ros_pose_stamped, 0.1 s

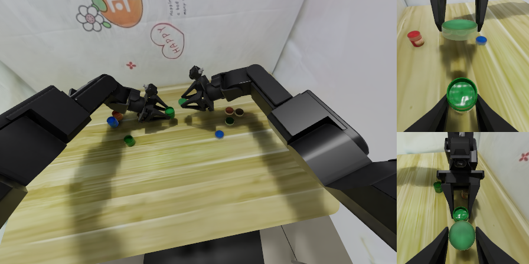R 599 70 131, 0 89 -45, 100 0 1, 35. L 596 138 66, 1 -86 -51, -100 -1 0, 34. Base. Camera 219 24 590, 49 0 -87, 0 -100 0
right_pose: {position: {x: 0.5991, y: 0.0699, z: 0.1307}, orientation: {x: -0.601, y: -0.605, z: -0.371, w: 0.368}}
right_gripper: {position: 0.0348}
left_pose: {position: {x: 0.5963, y: 0.1377, z: 0.0655}, orientation: {x: 0.617, y: -0.612, z: 0.351, w: 0.347}}
left_gripper: {position: 0.0337}
base: {forward: 0.0000, left: 0.0000, turn_left: 0.000}

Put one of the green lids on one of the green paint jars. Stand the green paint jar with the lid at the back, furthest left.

right_pose: {position: {x: 0.5978, y: 0.0732, z: 0.1273}, orientation: {x: -0.599, y: -0.609, z: -0.368, w: 0.367}}
right_gripper: {position: 0.0238}
left_pose: {position: {x: 0.5969, y: 0.1368, z: 0.0662}, orientation: {x: 0.621, y: -0.612, z: 0.348, w: 0.345}}
left_gripper: {position: 0.0224}
